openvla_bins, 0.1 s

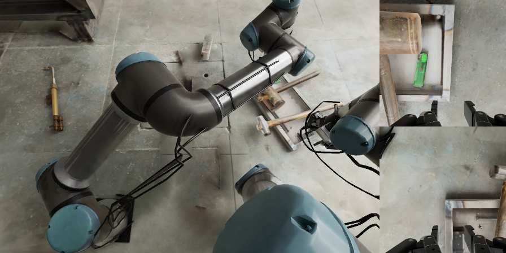R 449 41 668, 2 37 93, -46 -82 34, 41. L 378 -309 810, 32 21 92, -45 -83 34, 41. Camera 754, -2 -37 -93

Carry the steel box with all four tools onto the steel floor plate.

128 128 128 128 128 128 121 128 128 128 128 128 128 119
